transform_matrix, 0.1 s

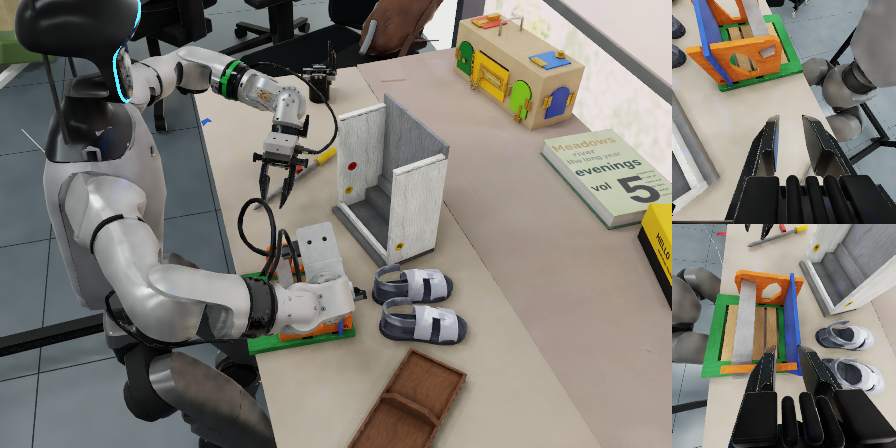R 273 -153 94, 9 73 -68, 99 0 13, 23. L 227 79 77, -30 -65 -70, -94 31 12, 24. Camera 159 -756 767, 16 73 -67, 98 -21 0
right matrix: -0.093 0.992 0.089 0.273 0.683 -0.001 0.730 -0.153 0.724 0.129 -0.677 0.094; gripper: 0.023
left matrix: -0.137 -0.943 -0.304 0.227 -0.693 0.310 -0.651 0.079 0.708 0.122 -0.696 0.077; gripper: 0.024

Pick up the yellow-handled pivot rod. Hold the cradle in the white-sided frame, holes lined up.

right matrix: -0.261 0.948 0.183 0.249 0.653 0.034 0.756 -0.149 0.711 0.316 -0.628 0.111; gripper: 0.024
left matrix: -0.309 -0.892 -0.331 0.233 -0.706 0.448 -0.549 0.112 0.638 0.064 -0.767 0.069; gripper: 0.025
